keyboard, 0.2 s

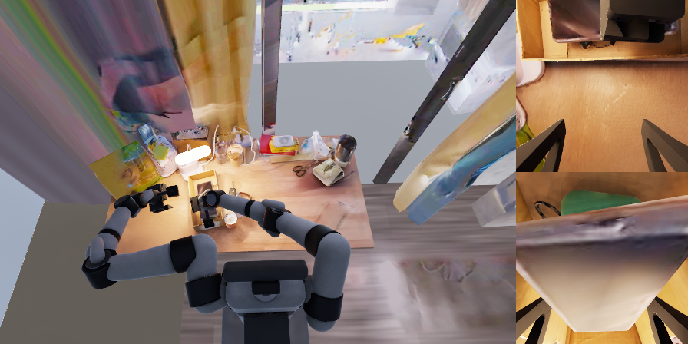R -254 1282 595, -9 91 41, -98 1 -22, 79. L -393 1181 560, 37 88 29, 20 23 -95, 62. Camera 1344, -2 86 51, 100 2 0

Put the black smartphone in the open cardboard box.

R> f2 s1 x19
